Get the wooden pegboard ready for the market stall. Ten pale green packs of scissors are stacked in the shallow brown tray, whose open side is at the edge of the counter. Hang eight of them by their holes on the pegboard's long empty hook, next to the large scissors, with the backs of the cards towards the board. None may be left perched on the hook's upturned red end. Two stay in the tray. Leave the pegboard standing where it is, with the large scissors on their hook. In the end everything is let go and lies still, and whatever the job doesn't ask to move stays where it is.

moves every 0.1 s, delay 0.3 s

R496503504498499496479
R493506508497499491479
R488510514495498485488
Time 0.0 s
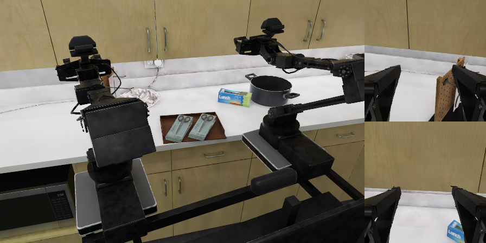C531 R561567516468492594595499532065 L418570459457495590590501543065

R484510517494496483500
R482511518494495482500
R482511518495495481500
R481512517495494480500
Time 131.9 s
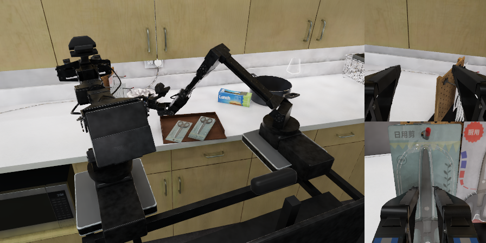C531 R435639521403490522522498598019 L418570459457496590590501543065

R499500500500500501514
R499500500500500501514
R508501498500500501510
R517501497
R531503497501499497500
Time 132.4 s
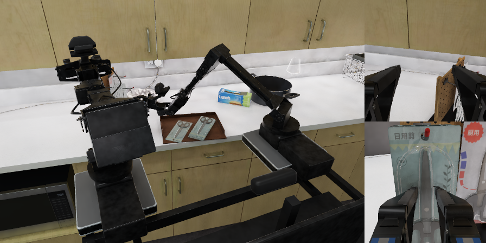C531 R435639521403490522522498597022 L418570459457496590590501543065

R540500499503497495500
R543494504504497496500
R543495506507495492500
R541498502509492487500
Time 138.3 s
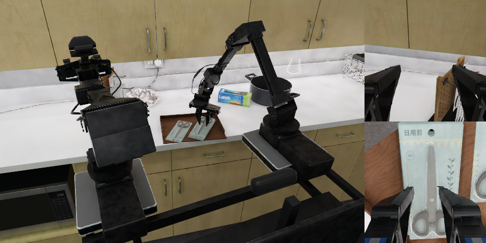C531 R527677528493600495408495539031 L418570459457496590590501543065

R494505507
R495504506
R497503505
R497504504
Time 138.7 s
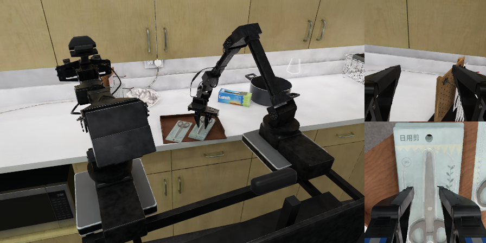C531 R525681528493600495408496539031 L418570459457496590590501543065

R497504504
R497503504
R498503504
R498503504
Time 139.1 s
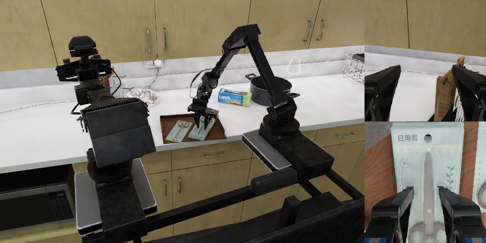C531 R525682528493600495408496540031 L418570459457496590590501543065

R498503504
R497503503
R497503503
R498503504
R498503504
R497503503
R498503504
R498503504
R498503504
R498503504
R497503503
R498503504
R498503504501500501494
R498503504501500501494
R498503503501500501488
R499503502500500500488
R500503502500500500488
R501503502500500500489
R500503502500500500490
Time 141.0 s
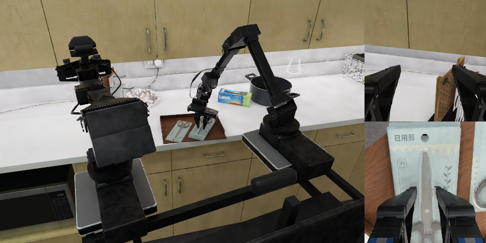C531 R524682529492600496409494540022 L418570459457496590590501543065

R501503502500500500494
R501503502500500500494
R501500502500500500494
R501496502500500500504
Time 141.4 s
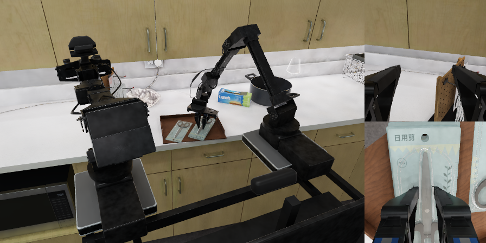C531 R524682529492600496408494540018 L418570459457496590590501543065

R500490502
R501485502
R500486503
R499487505
R499490505
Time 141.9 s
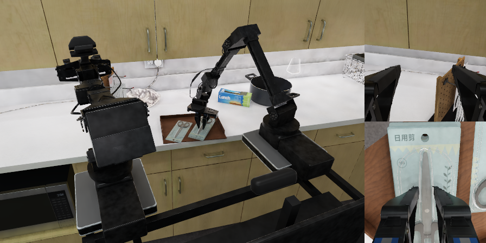C531 R525682528492600495408495540018 L418570459457496590590501543065

R499491505
R499491506
R498491506
R498493505
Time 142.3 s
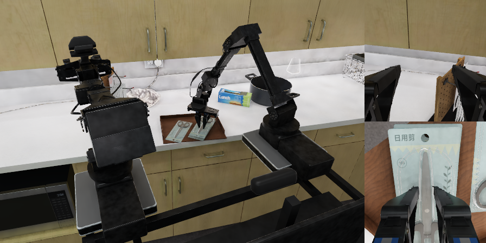C531 R525681528493600494408496539018 L418570459457496590590501543065

R500496504
R499498502
R499499502
hold
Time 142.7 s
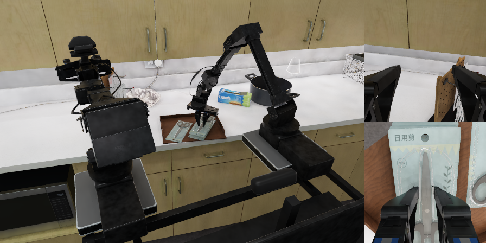C531 R524679528492600495408495539018 L418570459457496590590501543065

R499499502
hold
R499492501499502502500
R498484500497504505500
R497478500495506509500
R496477498494507511500
R495478496493508512500
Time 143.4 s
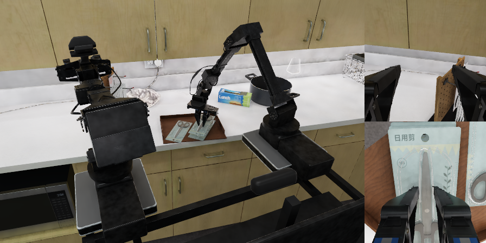C531 R524677529491599495409494541018 L418570459457496590590501543065

R493479494493509512500
R491480493492509512500
R489480492492509513500
R487481492492508513500
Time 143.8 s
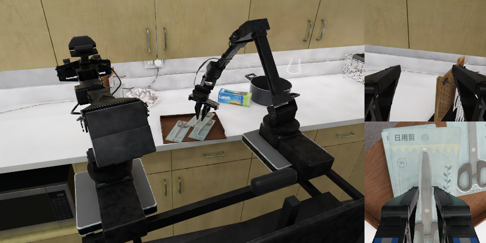C531 R522669529477597491414485549018 L418570459457496590590501543065

R486481493492508513500
R484482492492508512500
R484482492493509513500
R482482492493509513500
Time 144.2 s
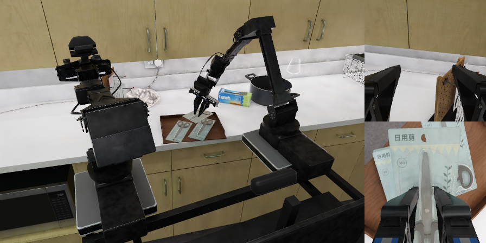C531 R518661528462591486422477559018 L418570459457496590590501543065

R481483492492509513500
R480485491492508513500
R479485491492508513500
R479485492492509513500
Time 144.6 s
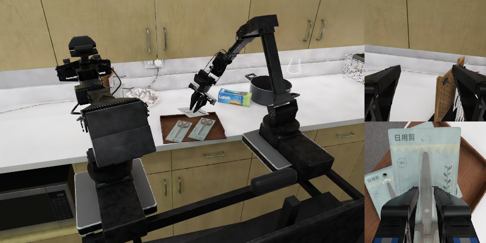C531 R512655526447583484433471568018 L417570459457496590590501543065

R477485492492509513500
R476486491492509513500
R475486490493508513500
R473487489492507513500
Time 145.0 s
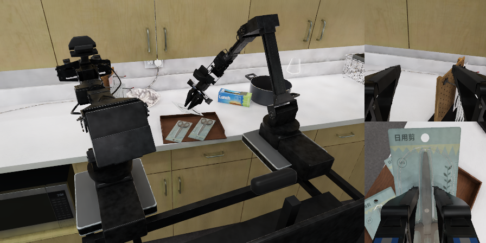C531 R505649524434573483445467577018 L417570459457496590590501543065

R473487489492508513500
R473488490492508513500
R473490489492508513500
R473492489492508513500
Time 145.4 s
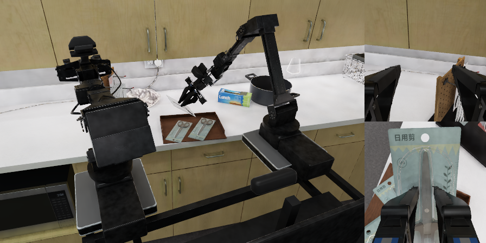C531 R497644523422561486459466584018 L417570459457496590590501543065

R474495489491508513500
R475498490490508512500
R475500489490508512500
R475502490490508512500
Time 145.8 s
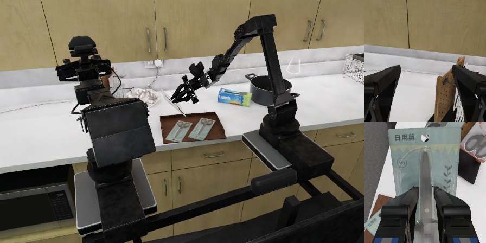C531 R487638521412546491473466590018 L417570459457496590590501543065

R475502489490508512500
R476502491491508512500
R478503492491508512500
R478504492491507511500
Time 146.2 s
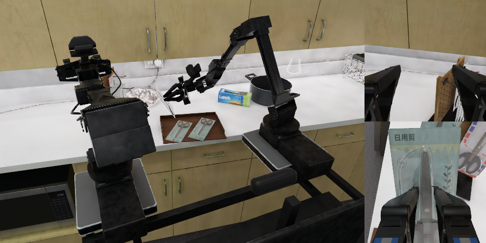C531 R478634519405531496487471595018 L417570459457496590590501543065

R479504493491508511500
R479504494492508512500
R479504495492508512500
R480504496492508512500
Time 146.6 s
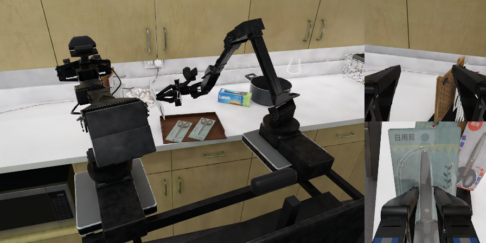C531 R471632518401517504500478598018 L417570459457496590590501543065

R481503498493508513500
R483504498493507512500
R485504499494507511500
R487504499495506509500
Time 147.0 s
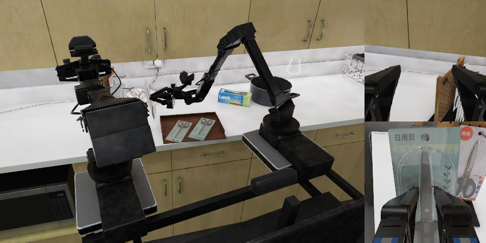C531 R464631517401503513512488599018 L417570459457496590590501543065

R488505500496505507500
R487509500497502504500
R486511501
R489511500
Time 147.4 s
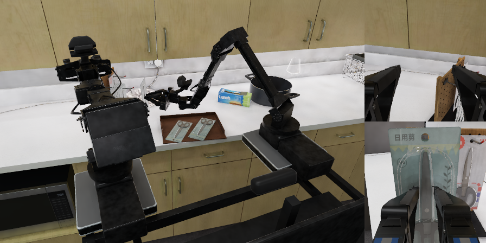C531 R459630517403491521521497598018 L417570459457496590590501543065

R490511499
R490512498
R491511498
R491511497
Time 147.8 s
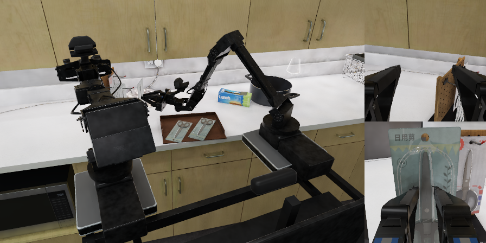C531 R456631518403488523523498597018 L417570459457496590590501543065

R491512497
R492510498
R492510497
R493509498
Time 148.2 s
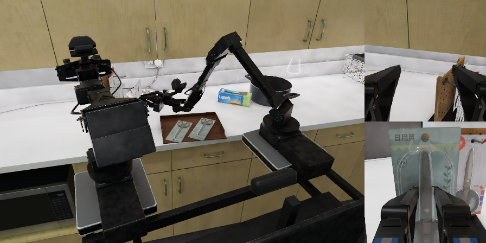C531 R453632519403488523523498597018 L417570459457496590590501543065

R494508497
R496508496
R498508497
R498508497
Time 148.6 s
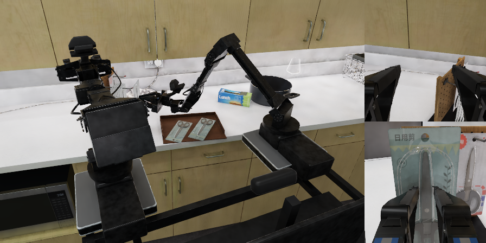C531 R451633519403488523523498597018 L417570459457496590590501543065

R498508497
R498506497
R499503498
hold
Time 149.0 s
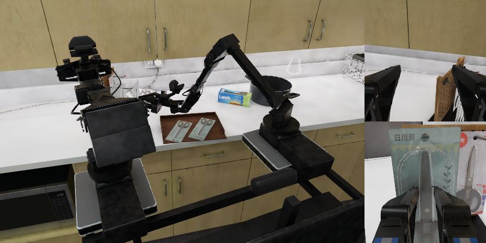C531 R451634519403489523523498597018 L417570459457496590590501543065

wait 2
R498500501
R496501502
R494502502
R494503501
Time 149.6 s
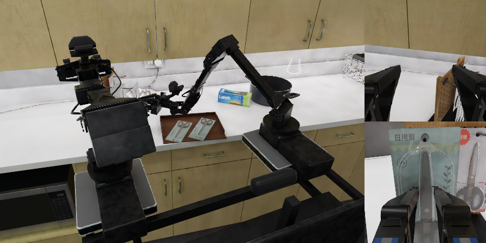C531 R450635518403489522523499597018 L417570459457496590590501543065

R493503500
R493503501
R495502500
R498501500
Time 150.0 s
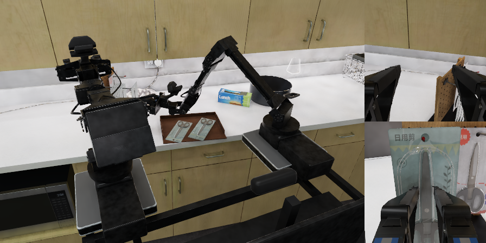C531 R448636519403489522523499597018 L417570459457496590590501543065

hold
hold
hold
R497502501
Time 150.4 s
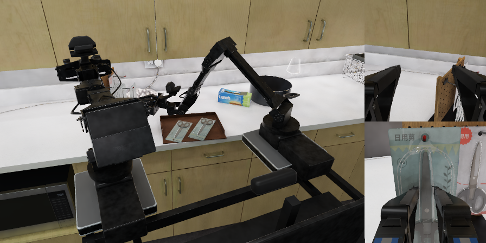C531 R447636519403489522523499597018 L417570459457496590590501543065

R494504501
R490504502
R488502501
R487501502
R488500502
R489500502
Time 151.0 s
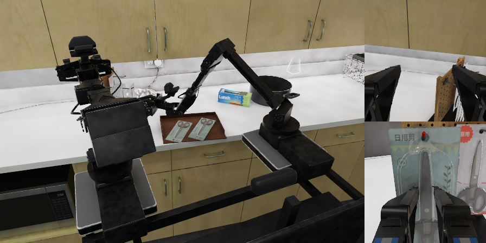C531 R445637519403489522523499597018 L417570459457496590590501543065

R493500501
R493499501
R493500502
R491498502
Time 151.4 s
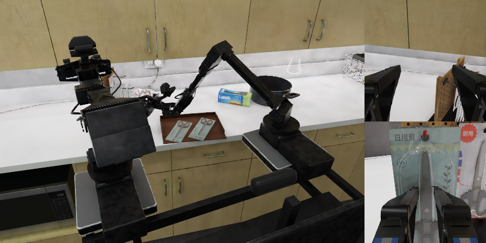C531 R441638520403489522523499597018 L417570459457496590590501543065

R491498501
R493499501
R496499500
R498498500
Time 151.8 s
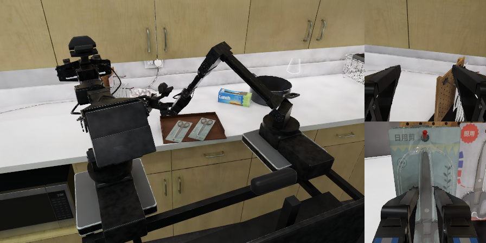C531 R438638520403489522523499597018 L417570459457496590590501543065

hold
hold
R499497500
hold
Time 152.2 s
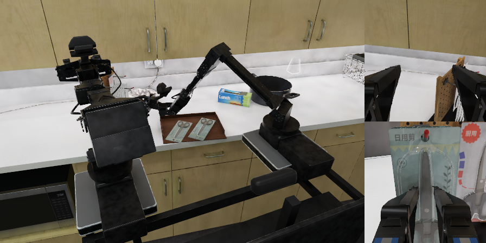C531 R437638520403489522523499597018 L417570459457496590590501543065

R500500500501500500515
R500500500501500500515
R509500499501500500510
R518500498
R531502497502499497500
R540499500503498496500
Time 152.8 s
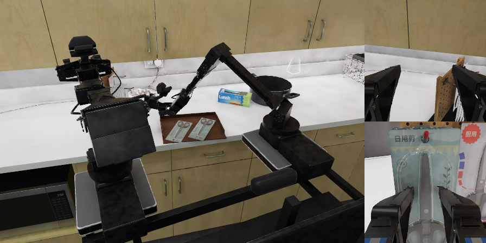C531 R437638520403489522523499597031 L417570459457496590590500543065

R543497504504498496500
R542499504506495491500
R541501501508491487500
R542503501509490484500
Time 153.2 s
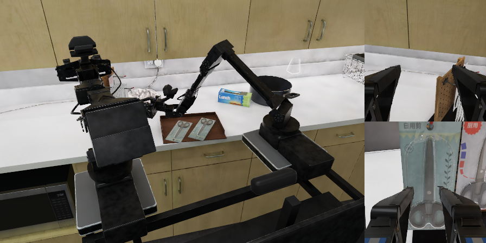C531 R446641518402492519520498598032 L417570459457496590590500543065

R544505503510490483500
R544507502510489482500
R544509501510489482500
R545510502509489482500
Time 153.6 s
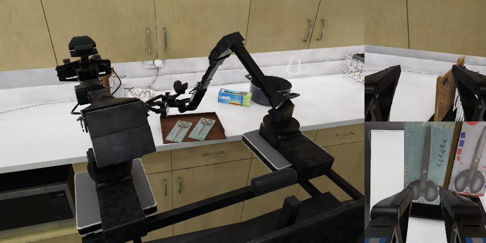C531 R459642519401506509508487599032 L417570459457496590590500543065

R545511502509489483500
R545512502509489483500
R545514502508489482500
R544514503508489482500
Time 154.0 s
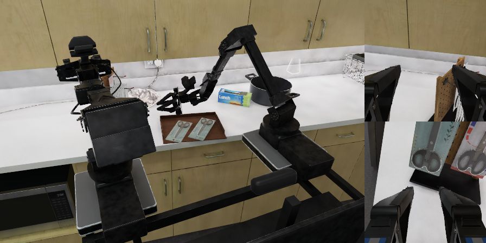C531 R473645520403526497491475596032 L417570459457496590590500543065

R544515503508489482500
R543516504509489482500
R542515504509489483500
R540514506509489483500
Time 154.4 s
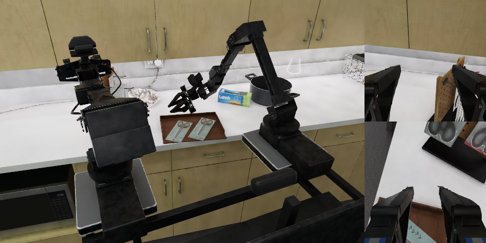C531 R487650521412545488471469591032 L417570459457496590590500543065

R539515506509489483500
R537515508510489483500
R535515508510489483500
R533515508510490483500
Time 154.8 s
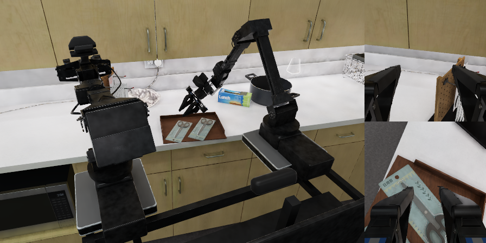C531 R501656522425564481452468582032 L417570459457496590590500543065

R532515508510490483500
R530515508510490483500
R528515508510489483500
R524516507510488483500
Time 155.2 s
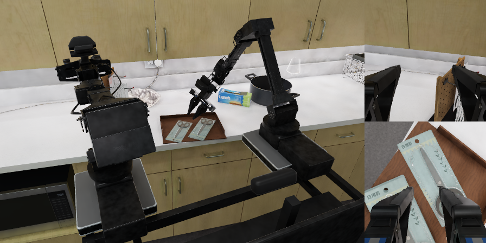C531 R512663524443580480435471571032 L417570459457496590590500543065

R520517505509489484500
R513512502506492489500
R511514500505493490500
R511516500505493489500
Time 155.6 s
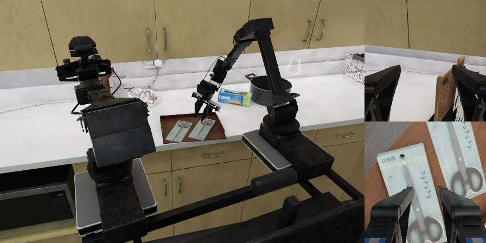C531 R521668527462591484422478559032 L417570459457496590590500543065

R510516498504492489500
R507512498502495493500
R506512498502496493500
R507512499503496493500
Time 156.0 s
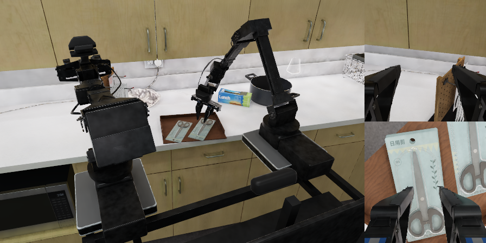C531 R524671528475596489415484550032 L417570459457496590590500543065

R505513498503494492500
R504510498502495494500
R504511498502496495500
R505511498502497495500
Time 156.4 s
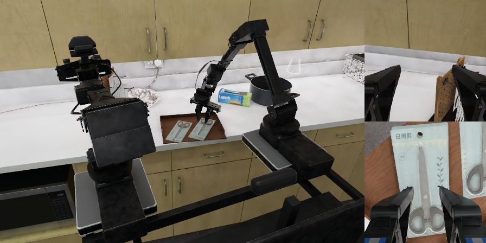C531 R525673528482598491412488546032 L417570459457496590590500543065

R504510498501498496500
R503507497500498497500
R503506498
R503505497
